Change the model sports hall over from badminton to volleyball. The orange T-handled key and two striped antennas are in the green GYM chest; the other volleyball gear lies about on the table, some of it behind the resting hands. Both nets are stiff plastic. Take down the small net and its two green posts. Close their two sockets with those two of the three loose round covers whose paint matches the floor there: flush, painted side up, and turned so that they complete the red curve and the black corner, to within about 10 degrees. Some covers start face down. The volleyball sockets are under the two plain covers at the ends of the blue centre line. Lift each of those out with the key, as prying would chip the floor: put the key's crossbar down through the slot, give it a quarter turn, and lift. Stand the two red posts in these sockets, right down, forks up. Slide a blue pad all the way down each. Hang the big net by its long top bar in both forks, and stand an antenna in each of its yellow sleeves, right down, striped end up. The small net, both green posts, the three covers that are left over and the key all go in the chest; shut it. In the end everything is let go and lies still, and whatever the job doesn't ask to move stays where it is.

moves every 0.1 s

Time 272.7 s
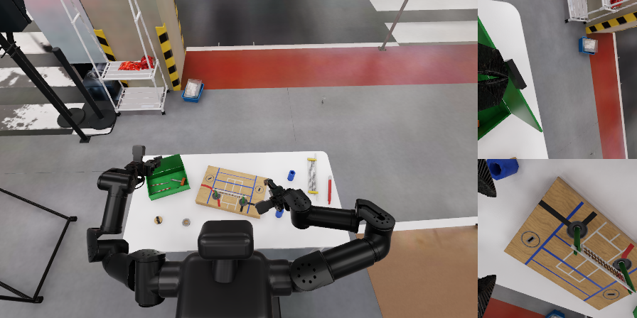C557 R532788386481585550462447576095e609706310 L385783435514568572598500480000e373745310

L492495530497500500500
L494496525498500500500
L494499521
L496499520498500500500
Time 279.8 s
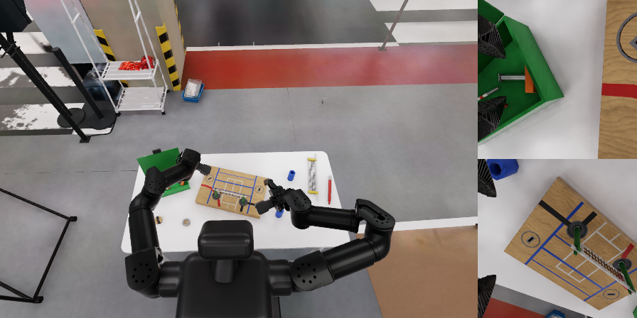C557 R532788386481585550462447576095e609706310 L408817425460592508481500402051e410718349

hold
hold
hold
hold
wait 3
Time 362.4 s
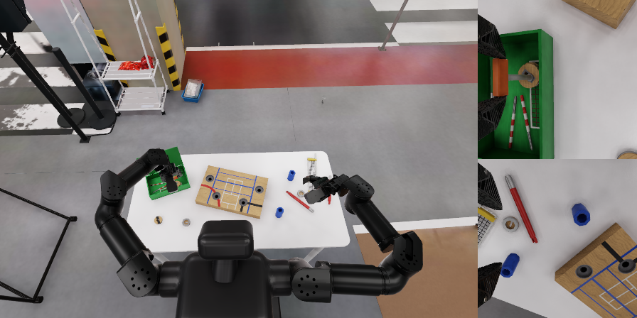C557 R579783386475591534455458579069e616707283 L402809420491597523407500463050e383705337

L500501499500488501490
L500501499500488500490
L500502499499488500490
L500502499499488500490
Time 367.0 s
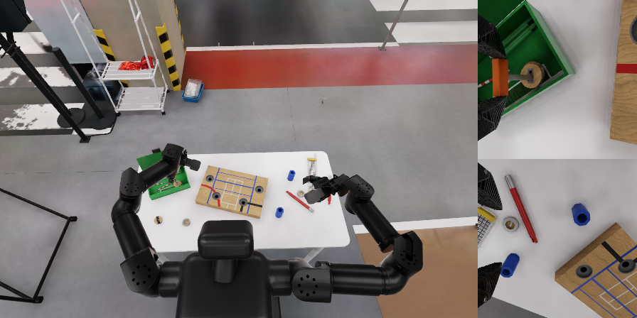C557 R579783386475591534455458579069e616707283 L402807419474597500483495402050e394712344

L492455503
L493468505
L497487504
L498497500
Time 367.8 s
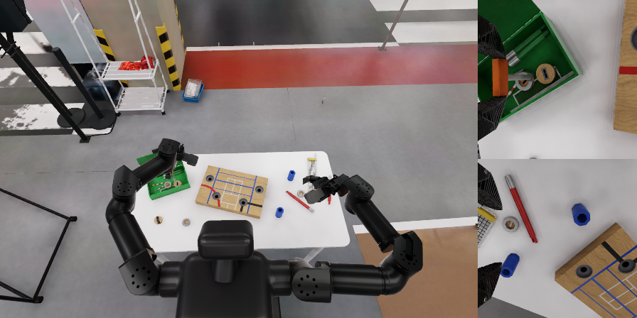C557 R579783386475591534455458579069e616707283 L401797420474597501484496401050e391707343

L498499501
hold
hold
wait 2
L501501500506494498490
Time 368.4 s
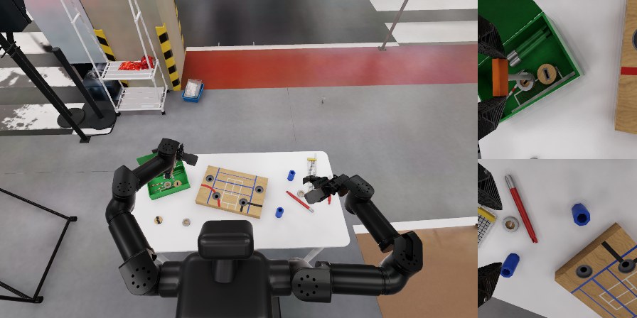C557 R579783386475591534455458579069e616707283 L400797421474597502486499401050e391707343

L502503501511488496490
L504505500511487495490
L506506500511487495490
L505505499511487494490
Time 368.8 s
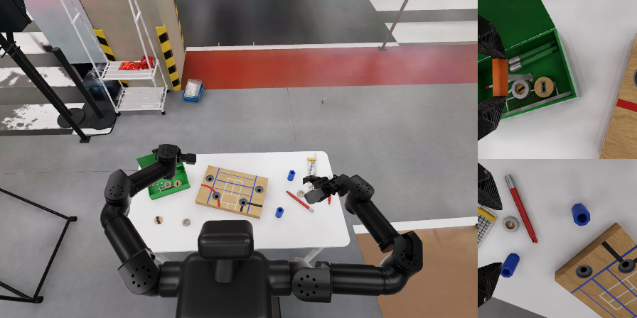C557 R579783386475591534455458579069e616707283 L401798422479597514506516401050e386709339

L505505499511487493490
L505505500511487493490
L506506499511487493490
L505505499511487492490
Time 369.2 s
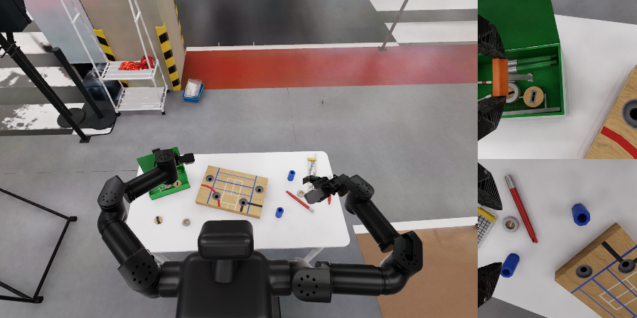C557 R579783386475591534455458579069e616707283 L402800422484595527527531409050e381714335

L505505499510487491490
L505505500510487491490
L505506500510487490490
L504506499509487489490
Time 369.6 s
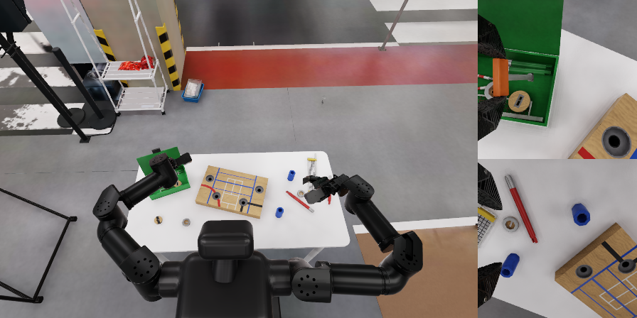C557 R579783386475591534455458579069e616707283 L403801423490592539549539422050e378723330

L503505499509487489490
L503505500509487489490
L503505499509488489490
L502505499509488488490
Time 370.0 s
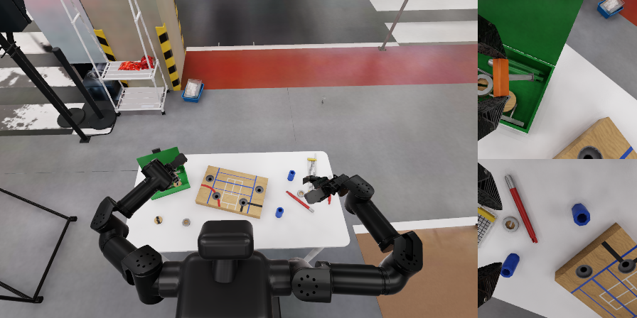C557 R579783386475591534455458579069e616707283 L404803424496586550568539438050e375733323

L502506499508488487490
L501506499508488487490e494517479
L501505499508488487490e493515478
L498504500508488487490
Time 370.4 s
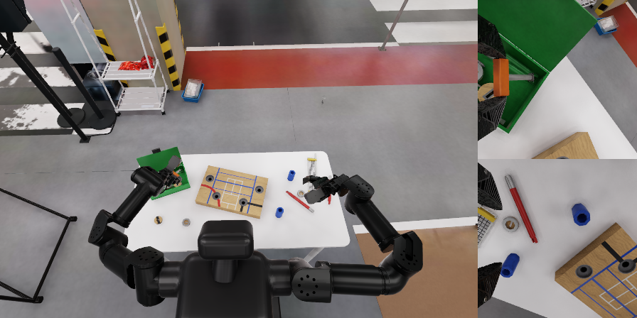C557 R579783386475591534455458579069e616707283 L405804424503580560584531455050e373740315

L500505499508489486490
L499506498507489486490
L498506498506489486490
L499506499507490486490
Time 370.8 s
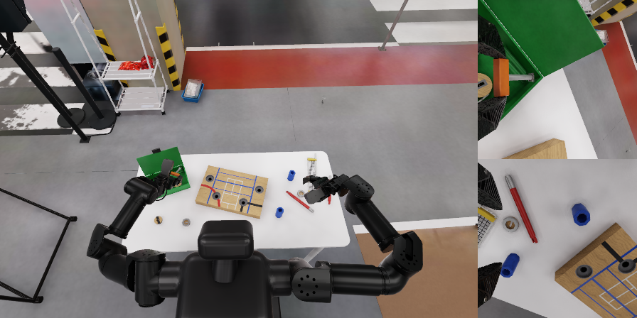C557 R579783386475591534455458579069e616707283 L405805425509571570595516472050e372747305

L500507499507491485490
L501509497505492487490
L499511497503493490490
L500513498501496495490
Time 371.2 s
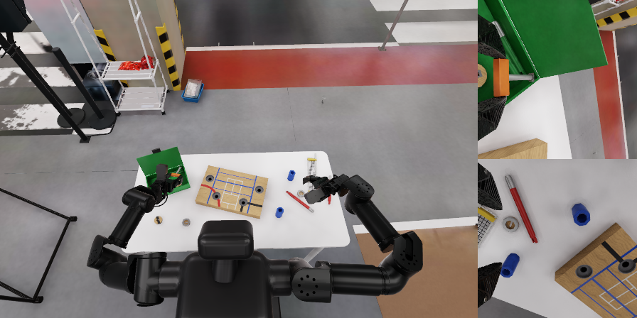C557 R579783386475591534455458579069e616707283 L406808425513564576598502482050e372751298

L499514498
L500519499
L501527499
L502528497
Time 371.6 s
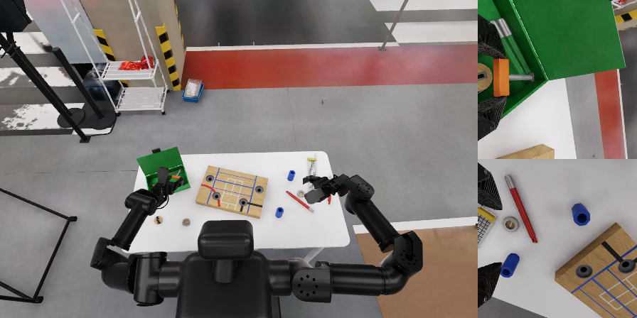C557 R579783386475591534455458579069e616707283 L405816425512564576599501483050e374754298

L502524497
L502513498500500499514
L502506498500500499513
L501502499500500500511
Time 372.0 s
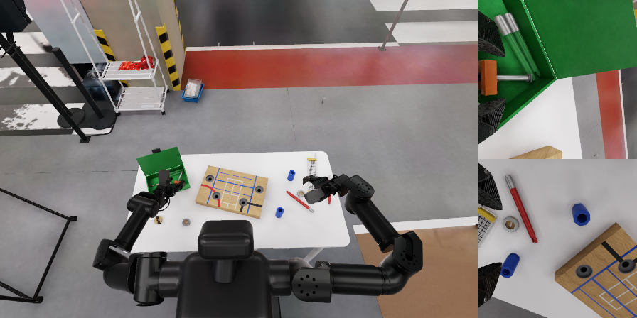C557 R579783386475591534455458579069e616707283 L405820425512564576599501483058e375755297

L501501499500500500506
L501501499
hold
hold
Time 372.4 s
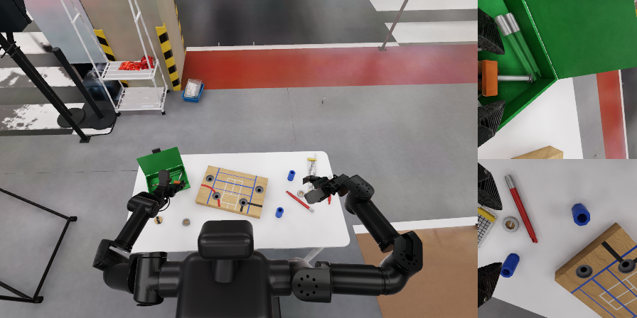C557 R579783386475591534455458579069e616707283 L405820424513564576599501483062e375755297

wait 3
L499490495
L498480489
L495475487
L495476486
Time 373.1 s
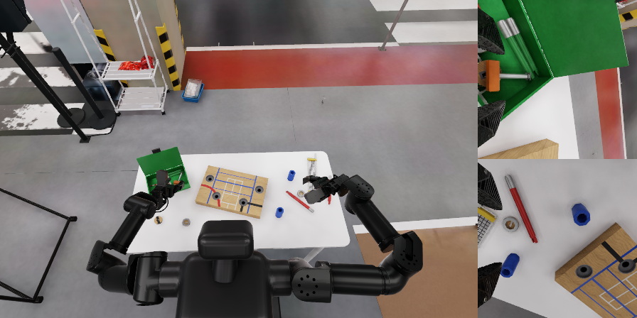C557 R579783386475591534455458579069e616707283 L406813420513564576599500483062e372753294

L496486492
L497495498
hold
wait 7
R502513507497500498500
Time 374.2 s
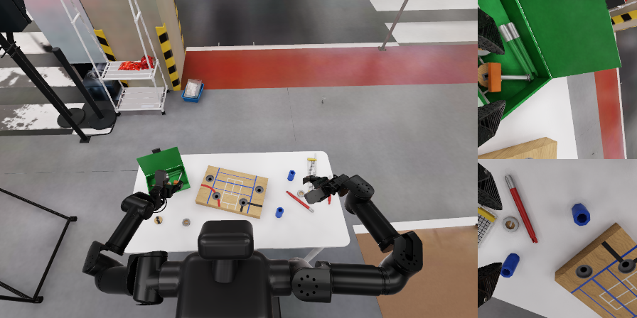C557 R579783387475591534455458579069e616706285 L405811419513564576599501483062e370751292

R505526514495500496500
R507533516494500495500
R505523509495500497500
R505523509495500497500
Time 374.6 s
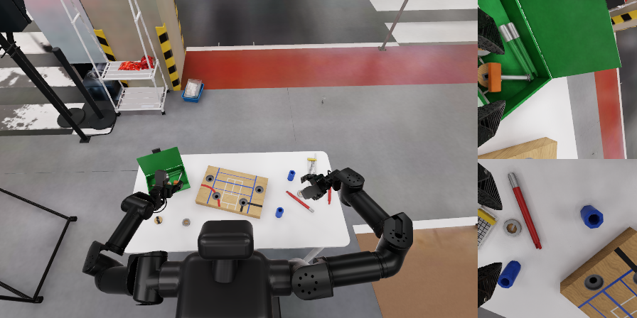C557 R581793393480594528453466581069e614703298 L405811419513564576599501483062e370751292

R506529513494500496500
R507534514492500494500
R506522509495500496500
R505523508495500496500
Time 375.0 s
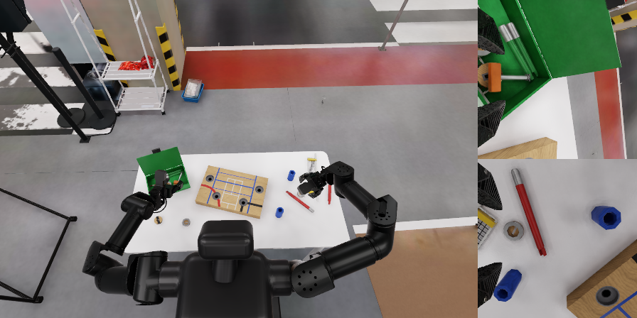C557 R583803398485597520451475584069e608701312 L405811419513564576599501483062e370751292

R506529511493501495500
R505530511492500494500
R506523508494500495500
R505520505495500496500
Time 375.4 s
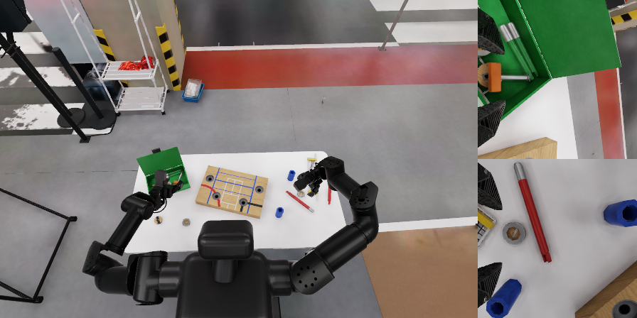C557 R584813403492599511450486585069e600704324 L405811419513564576599501483062e370751292

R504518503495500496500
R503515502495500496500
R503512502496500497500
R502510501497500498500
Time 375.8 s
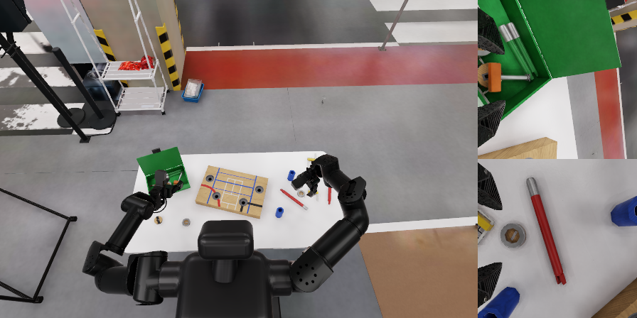C557 R585818404496600505449494586069e595707330 L405811419513564576599501483062e370751292

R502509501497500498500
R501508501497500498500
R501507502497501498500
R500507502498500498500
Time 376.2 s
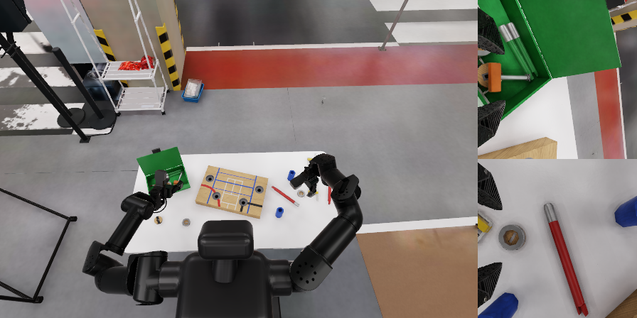C557 R586822404499600501449499586069e591709334 L405811419513564576599501483062e370751292

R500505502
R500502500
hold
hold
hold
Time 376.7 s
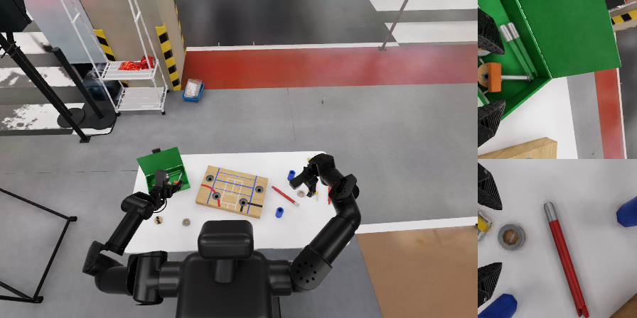C557 R586822404500600500449499586069e590711335 L405811419513564576599501483062e370751292

R500511501500500500490 L512497495500501496500
R500523501500501500490 L524493490501502493500
R500525499499501499490 L529492487502503492500
R500520499499500499495 L529492486503503491500
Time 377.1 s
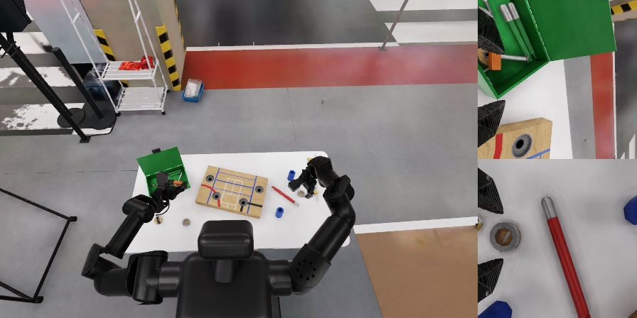C557 R586830405501600500449500586060e587715336 L414807415521561577598491480062e369752289

R499511501 L529493486502503491500
R500507500 L529494486501503491500
R500503500500500501460 L530492487502503491500
R499501500500500501460 L531492486502503491500
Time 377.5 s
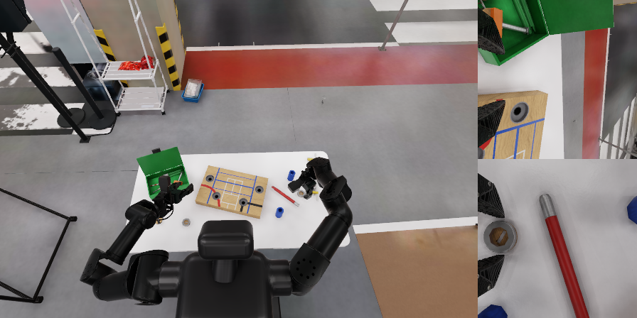C557 R586832405500600500449500586047e586717337 L425804409531555577595480476062e370753284

R500500501500501500460 L531492485502504490500
R500501500500500500460 L531492486502504489500
R494487498500500502460 L529493486501503490500
R490472497501501504460 L530492486501503490500
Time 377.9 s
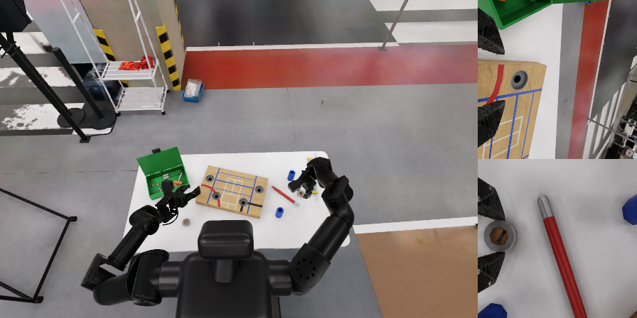C557 R585829404499600500450499586043e587715336 L438800404543548577590467470062e371754280

R493477501501501503490 L518495492501502494500
R482484499501503506490 L515497493500502495500e500500498
R471485494501504510490 L519494492500503493500
R470483494501504511490 L520496491500504493500
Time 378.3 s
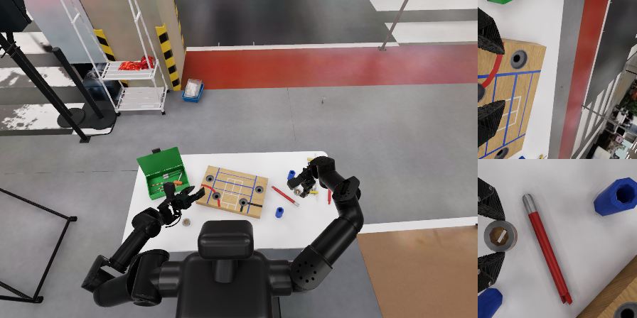C557 R577822402488599502454493589043e593710332 L444798401550544575585460467062e371755278

R470483495501504512490 L520496491501503493505
R468483494501505513490 L521496490501503492505
R472484495501504512490 L520497490500503493500
R471484494501504512490 L519496491500503493500
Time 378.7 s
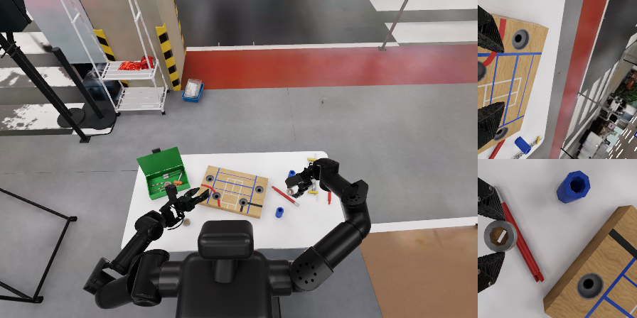C557 R565816400471596504463485591043e598708327 L452796397557538573580452463066e373757276

R468483494501505513490 L522494491500503492500
R473486495501504511490 L519496492500503493500
R473485495500504512490 L519495492500504493500
R469483493499505514490 L520495491500504492500
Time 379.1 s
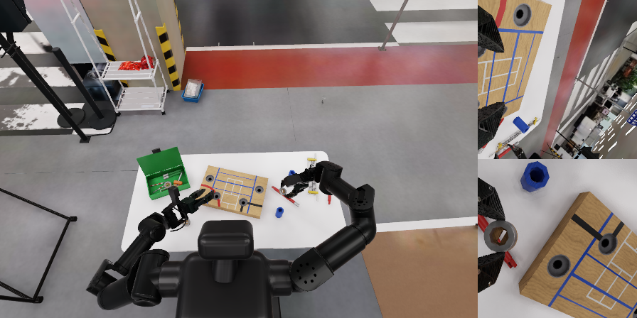C557 R553810398455589508473478594043e601708323 L460793394564531570572444459066e375759275

R476488494500503511490 L516497493500502493500
R476488493500503511490 L517498493499503493500
R470485493499505515490 L520496492499504492500
R477489494499503511490 L515497494500503494500
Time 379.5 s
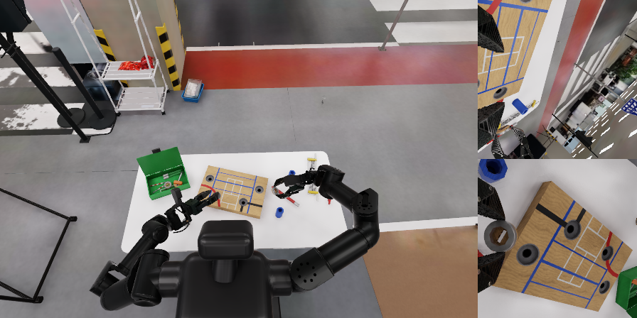C557 R542804396440579511483474595043e604709320 L466791391570525567564437456066e377761275

R478490493498503511490 L515497494500503493500
R471484493498504516490 L519496493499504492500
R481491494499502510490 L514497495499503494500
R481492494498502510490 L514496496500503494500
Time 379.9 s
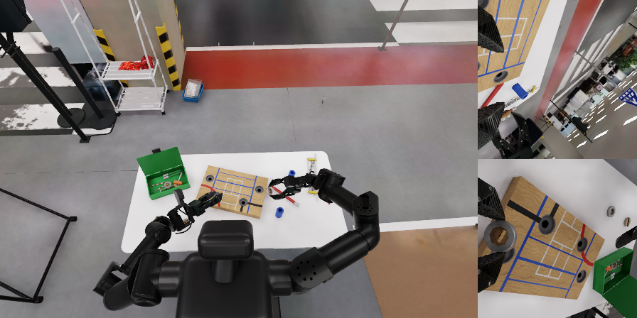C557 R533799394428568512491474596043e604711318 L472789388575519563556432453066e379763275

R472485493497504516490 L519495494500505491500
R470485491497504518490 L522495493499506490500
R472487491497504518490 L520496495499505491500
R473488492496503518490 L520495495499506491500
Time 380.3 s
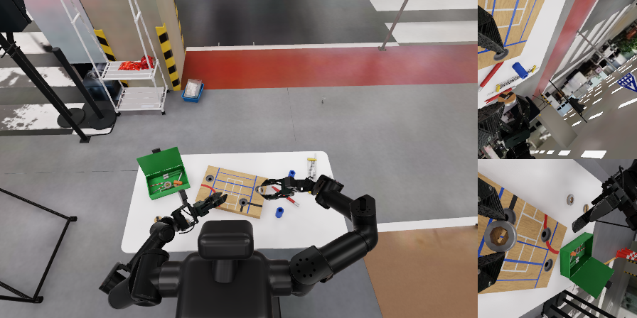C557 R521792391413547515504477597043e604715318 L480787385582509557543425450066e383766277

R474489492495503517490 L520495494499506491500
R476489493496502517490 L518496496499506491500
R477489493496502518490 L518496496498506490500
R480492494495502518490 L516497498498506491500
